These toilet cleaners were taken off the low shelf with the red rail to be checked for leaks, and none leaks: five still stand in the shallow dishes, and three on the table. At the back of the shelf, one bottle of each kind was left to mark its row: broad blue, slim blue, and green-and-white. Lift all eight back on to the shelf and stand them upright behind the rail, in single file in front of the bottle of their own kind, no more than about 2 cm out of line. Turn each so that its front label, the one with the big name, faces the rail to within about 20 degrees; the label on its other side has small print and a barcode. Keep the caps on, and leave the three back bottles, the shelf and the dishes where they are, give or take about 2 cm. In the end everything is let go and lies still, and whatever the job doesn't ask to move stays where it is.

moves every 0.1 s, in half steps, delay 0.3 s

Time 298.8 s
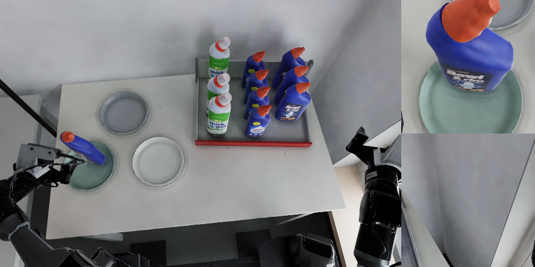C568 R605659311540546579589501454093 L397695311513575565598500479093

hold
L503502514500504500500
L504506528500508500500
L506514549502512500500
L509518563502516502500
L511522567502516504500
L515524567502516504500
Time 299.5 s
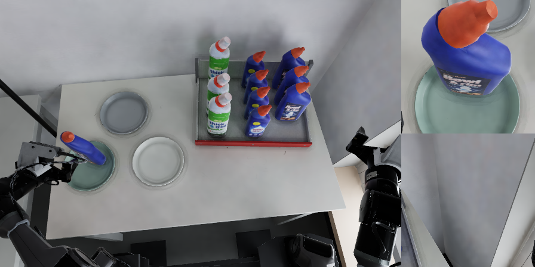C568 R605659311540546579589501454093 L398696313516574565597498477093

L518530556504510504500
L518530546504506504500
L514522529504504504500
L511524515
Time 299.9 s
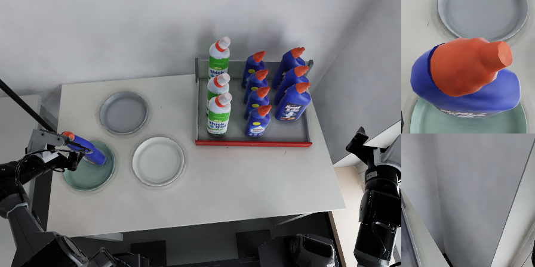C568 R605659311540546579589501454093 L400700322521575563596498470093

L507524507
L508522505
L506518502
L506516502
